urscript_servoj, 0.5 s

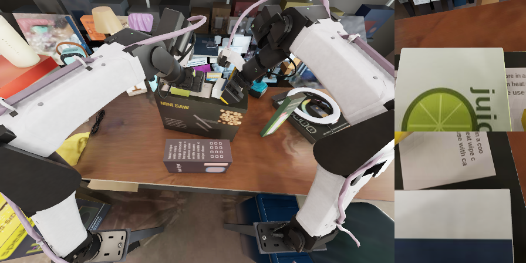R joints 14 119 128 -77 -26 -46, 433 -129 246, 22 51 -83, 91 -42 -2, 94. L joints -36 119 123 -52 -13 -14, 467 22 253, 66 -19 -73, -29 -96 -1, 94. Camera 52 -4 562, 55 -4 -84, -4 -100 2
servoj([0.2406, 2.0738, 2.2256, -1.3416, -0.4508, -0.8032]) # right
rq_move(0) # right
servoj([-0.6204, 2.0816, 2.1392, -0.9023, -0.2225, -0.2388]) # left
rq_move(0) # left

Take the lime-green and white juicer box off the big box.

servoj([0.2513, 2.0299, 2.1325, -1.2636, -0.4566, -0.7917]) # right
servoj([-0.6139, 2.0563, 2.0904, -0.8549, -0.2169, -0.2380]) # left
